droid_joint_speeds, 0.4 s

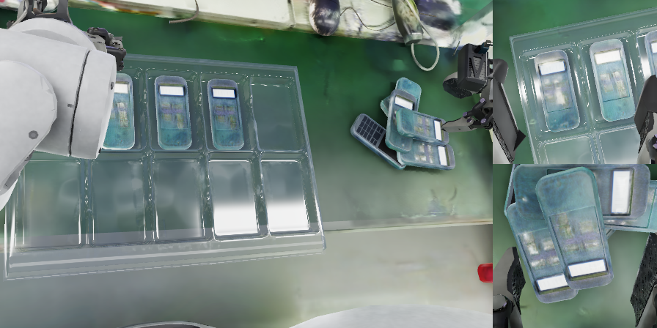R joints 37 -27 -60 -75 -29 -55 11, 436 -426 118, 13 36 -92, 94 -34 0, 75. L joints 58 -50 -60 -125 55 35 -76, 464 182 206, 67 -12 -73, -18 -98 0, 77. Camera 146 190 704, 29 -35 -89, -11 -94 33

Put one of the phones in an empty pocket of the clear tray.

[-0.39, -0.15, 0.11, 0.17, -0.88, 0.10, -0.62, 0.37, 0.00, 0.00, 0.00, 0.00, 0.00, 0.00, 0.00, 0.37]
